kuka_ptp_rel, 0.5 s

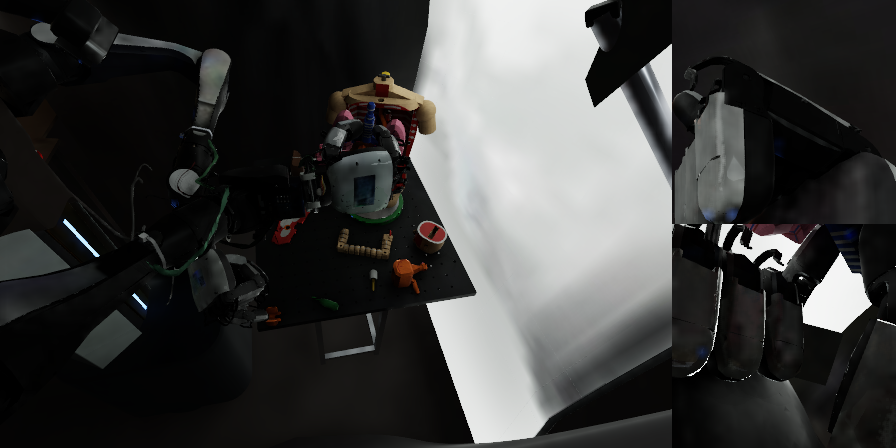R joints -14 -46 42 71 55 -45, 501 -124 320, 40 70 59, -89 44 8, 14, tips 52 98 72, 53 59 76, 28 80 14, 41 79 -2, 54 79 -14. L joints 24 -110 55 90 23 39, 277 -230 64, 21 -2 -98, -7 -100 1, 50, tips 38 -112 76, 38 -36 79, 23 -73 15, 37 -72 0, 52 -72 -12. Camera 352 -564 630, 14 64 -76, 97 -23 -2

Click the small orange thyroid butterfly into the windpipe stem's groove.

R: GRIP(0.0)
L: PTP_REL {A1 0.70, A2 -2.16, A3 2.61, A4 1.42, A5 -1.03, A6 2.01}
L: GRIP(47.7)
